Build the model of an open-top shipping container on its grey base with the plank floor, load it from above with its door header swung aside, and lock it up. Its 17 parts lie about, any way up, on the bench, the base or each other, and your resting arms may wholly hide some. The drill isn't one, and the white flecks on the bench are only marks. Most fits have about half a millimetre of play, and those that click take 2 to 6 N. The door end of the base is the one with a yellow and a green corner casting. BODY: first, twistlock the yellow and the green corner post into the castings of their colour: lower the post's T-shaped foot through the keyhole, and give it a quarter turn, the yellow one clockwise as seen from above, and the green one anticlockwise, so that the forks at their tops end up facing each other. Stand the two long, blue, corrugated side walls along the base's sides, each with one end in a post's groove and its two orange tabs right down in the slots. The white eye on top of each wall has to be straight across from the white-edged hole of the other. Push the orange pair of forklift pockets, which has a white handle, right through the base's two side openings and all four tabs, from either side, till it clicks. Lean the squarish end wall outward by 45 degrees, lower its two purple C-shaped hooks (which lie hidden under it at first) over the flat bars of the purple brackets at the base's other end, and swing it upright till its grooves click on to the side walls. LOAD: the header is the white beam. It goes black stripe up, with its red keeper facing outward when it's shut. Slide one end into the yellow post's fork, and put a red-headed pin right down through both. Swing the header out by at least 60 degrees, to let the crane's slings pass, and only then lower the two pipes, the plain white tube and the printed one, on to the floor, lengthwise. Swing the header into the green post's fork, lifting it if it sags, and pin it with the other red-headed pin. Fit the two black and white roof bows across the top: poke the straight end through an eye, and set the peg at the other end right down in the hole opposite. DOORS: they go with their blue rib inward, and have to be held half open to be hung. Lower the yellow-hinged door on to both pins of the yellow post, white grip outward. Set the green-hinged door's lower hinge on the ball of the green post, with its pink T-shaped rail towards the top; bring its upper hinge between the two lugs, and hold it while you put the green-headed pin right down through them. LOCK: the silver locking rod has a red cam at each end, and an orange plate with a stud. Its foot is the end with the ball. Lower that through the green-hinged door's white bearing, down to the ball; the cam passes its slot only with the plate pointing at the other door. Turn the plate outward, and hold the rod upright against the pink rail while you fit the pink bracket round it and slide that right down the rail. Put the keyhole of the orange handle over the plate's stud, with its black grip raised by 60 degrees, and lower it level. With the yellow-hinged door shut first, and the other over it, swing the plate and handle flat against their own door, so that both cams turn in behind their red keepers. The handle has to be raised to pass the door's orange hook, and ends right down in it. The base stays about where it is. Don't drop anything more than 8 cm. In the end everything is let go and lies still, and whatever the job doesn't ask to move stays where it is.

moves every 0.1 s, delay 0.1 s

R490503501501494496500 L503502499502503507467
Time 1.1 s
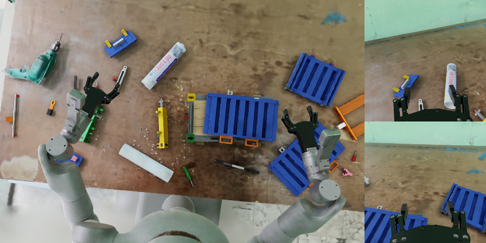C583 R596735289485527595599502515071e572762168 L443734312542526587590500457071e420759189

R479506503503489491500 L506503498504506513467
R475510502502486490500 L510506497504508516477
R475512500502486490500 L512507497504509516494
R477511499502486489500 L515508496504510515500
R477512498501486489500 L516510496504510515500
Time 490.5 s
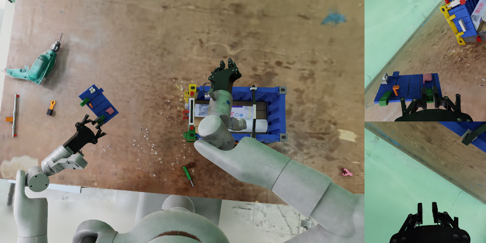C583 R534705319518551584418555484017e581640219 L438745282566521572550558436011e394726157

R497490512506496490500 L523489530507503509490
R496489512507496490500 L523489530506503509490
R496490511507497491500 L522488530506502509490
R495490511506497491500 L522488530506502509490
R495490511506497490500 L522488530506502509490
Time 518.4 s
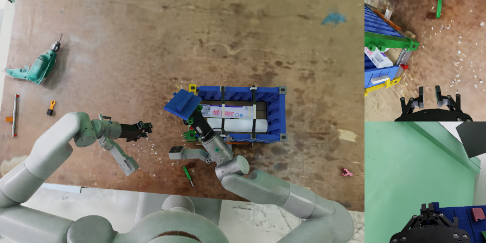C583 R502699294442474577466421449004e612727206 L476757267558582502431550447021e380706214

R513496517498505500497 L514503483498501503500
R514496517497505500497 L513506484496502503500e505504511
R520499523495507500497 L513511480493501506500e509508517
R525496528494508500497 L518512475492501507500
R526498528493508501497 L518512478492502507500
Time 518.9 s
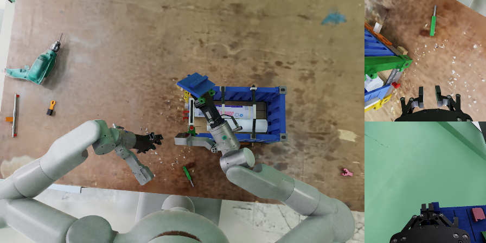C583 R511698305452482586461417460004e612725208 L483761257549587493427537443021e384711222

R527498527493509501497e498500504 L517513479492503507500
R527500526492509501497e497500504 L516514481492502507500e517506525
R527501524490508501497 L517514482492503508500e519496530
R528501524489508501497 L517514484493505509500
R525499520492507501497 L515512486494505508500
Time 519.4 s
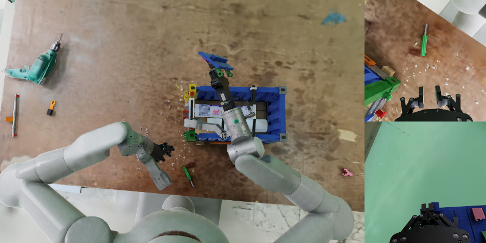C583 R526700318466497594458411482004e611723210 L492768248536591478420518443021e395714236

R526500519490506502497 L519512487496506510500
R529504519486506502497 L523513488499508513500
R521499513491505501497 L517507492500507509500e533479533
R518499509490504502497 L518505496504507508500
R520504508485503503497 L523506499508509510500
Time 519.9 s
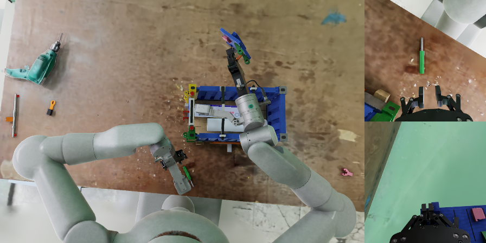C583 R537702326474516595460409505004e612718213 L501773243518595474413503451021e410708252

R521499504484502503497 L518503496505507506500e535480522
R516498498483500502497 L505501500502503502500
R509496491484497501497 L499500502
R504494486485494501497e501488505 Le502484503
R497492478486491501497 Le503480504
